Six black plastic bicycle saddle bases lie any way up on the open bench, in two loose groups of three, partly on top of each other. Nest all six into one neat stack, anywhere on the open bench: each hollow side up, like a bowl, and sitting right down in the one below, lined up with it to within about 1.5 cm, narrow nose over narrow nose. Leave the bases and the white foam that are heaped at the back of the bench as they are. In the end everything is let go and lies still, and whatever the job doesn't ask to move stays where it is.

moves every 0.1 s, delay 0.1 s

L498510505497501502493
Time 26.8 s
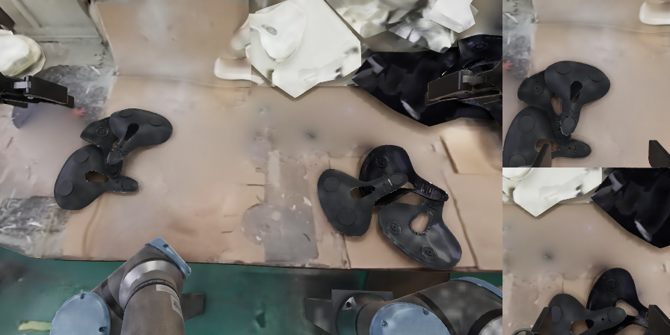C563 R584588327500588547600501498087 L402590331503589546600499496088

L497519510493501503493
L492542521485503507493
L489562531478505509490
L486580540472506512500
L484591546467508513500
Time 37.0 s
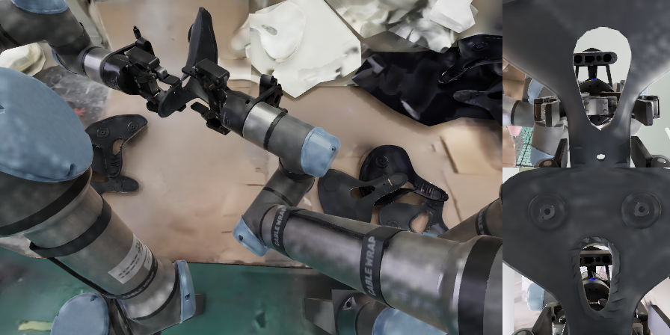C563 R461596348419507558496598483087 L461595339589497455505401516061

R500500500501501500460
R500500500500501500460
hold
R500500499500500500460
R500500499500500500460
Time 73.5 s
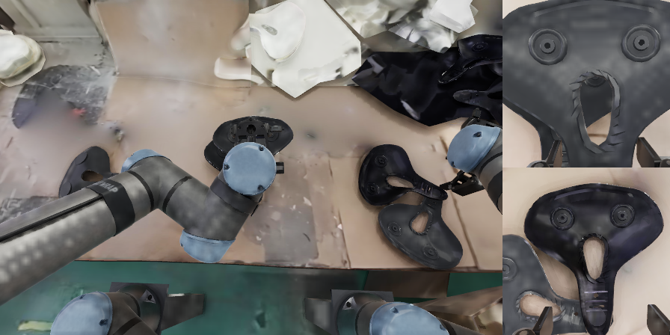C563 R622654321487598513545494589085 L496651325499591542600501501070

R501502500 L497502499498503503490
hold
hold
hold
hold
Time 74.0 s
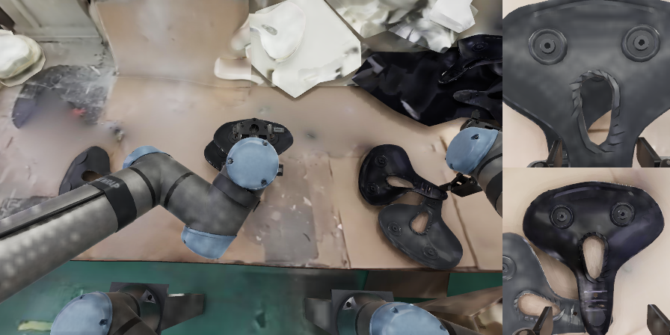C563 R622655321488598514544493589085 L495652325497592540600505497070

hold
L495505500
L489510500
L478523501501499501490
L468534502
L467541503
L468546503
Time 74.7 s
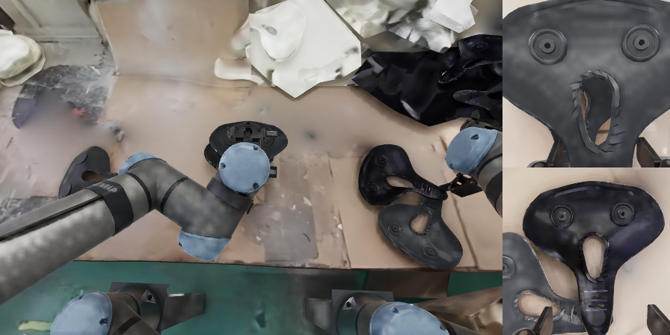C563 R622655321488598514544493589085 L490656325496591541600505497070

L477543503
L485540503
L491531502
L495524501
L498515501
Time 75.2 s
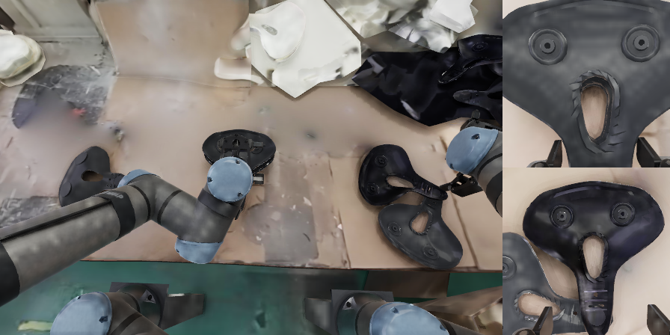C563 R622655321488598514544493589085 L483668326496591541600506498070

L499509500
L500505500
L500503500
L500502500
hold
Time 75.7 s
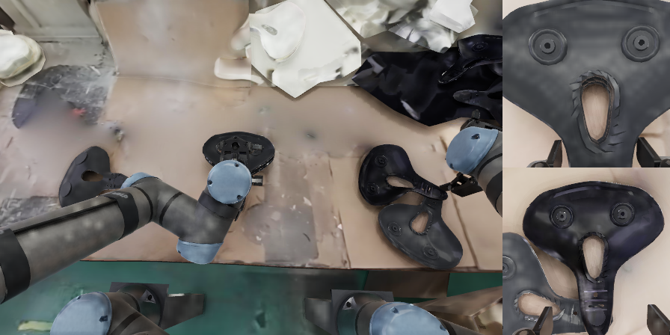C563 R622655321488598514544493589085 L483671326496591541600506498070

hold
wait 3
R499508501 L500500499500500500516
R498515502 L500500499500500500516
R496534504500499501500 L500500499500500500516
R494551506 L500499499500500500516
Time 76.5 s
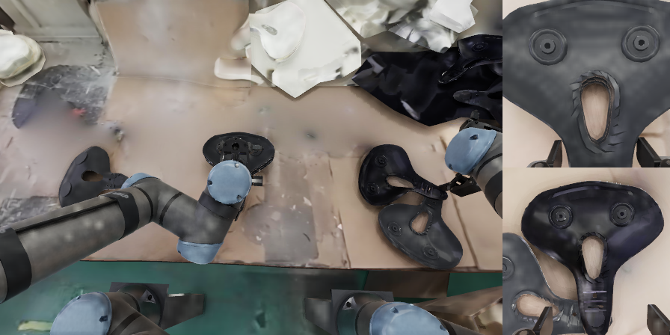C563 R622656321488598514544493589085 L483671326496591541600506498070

R493560507500499502500 L501491496500500500516
R493564508 L501483493
R493556506 L498468486500498499500
R494548505 L494455482500497498500
R495535503 L475455484498490495500
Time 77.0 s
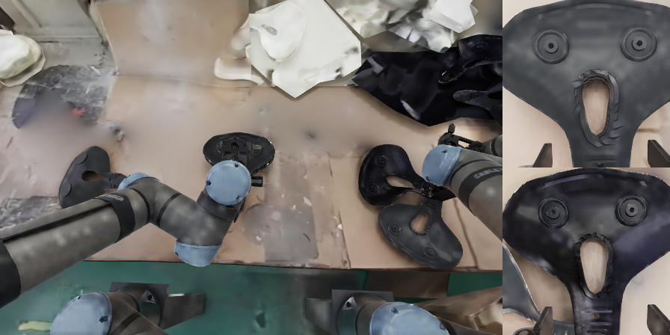C563 R620672323486598514544493590085 L483668325496591541600506498086

R496526502 L458459487496484491500
R497517501 L434468493494476487500
R498510500 L416477497492470484500
R499506500 L418485499492471484500
R499503499 L426489500493473486500
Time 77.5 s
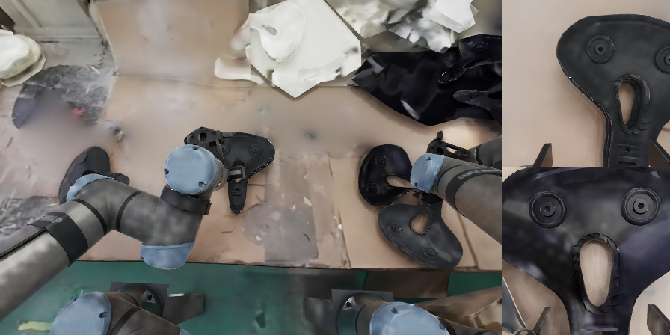C563 R619680324486598514544493590085 L469656322498593536599496516086

R499502499 L448494500495481490500
L468496500497488494500
L483498500499493497500
L492499500499497498500
L496500500
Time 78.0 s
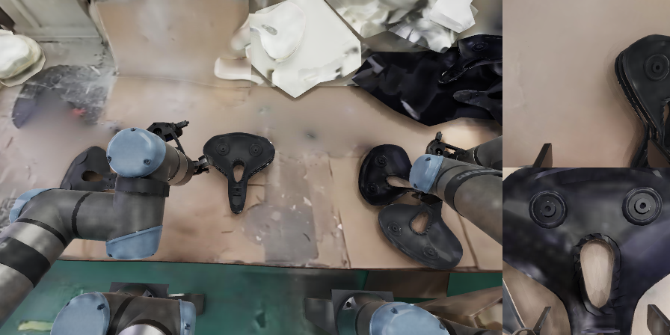C563 R619680324486598514544493590085 L454654322501595531593488535086

hold
hold
hold
hold
hold
